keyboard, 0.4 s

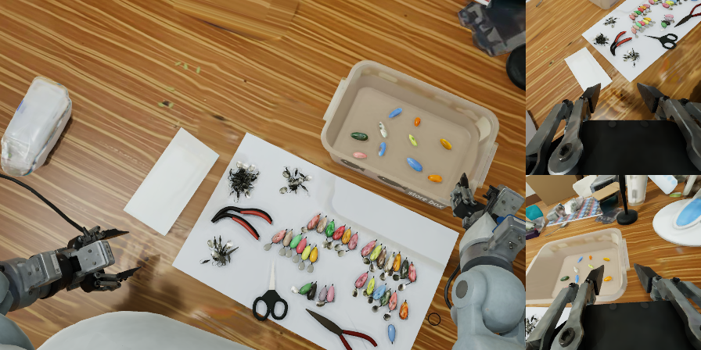R 391 1070 282, 22 63 74, 89 17 -41, 56. L -235 1075 160, 57 76 33, 38 11 -92, 64. Camera 1196, 0 96 27, 100 0 0

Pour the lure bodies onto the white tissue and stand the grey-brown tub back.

R> x1 L> a42 r4 w14 q6 l3
